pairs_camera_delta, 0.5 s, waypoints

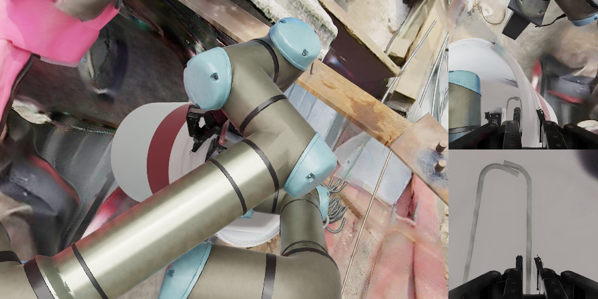R -135 -5 1261, -69 3 72, -69 -34 -64, 16. L -39 -4 930, -45 47 76, -88 -37 -30, 21. Camera 1242, 0 -37 -93

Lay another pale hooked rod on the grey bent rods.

R: position x=+0 y=-1 z=+0 rotation rx=+0.1 ry=+0.0 rz=+0.0 grip=-16 | L: position x=+0 y=+0 z=+0 grip=-21
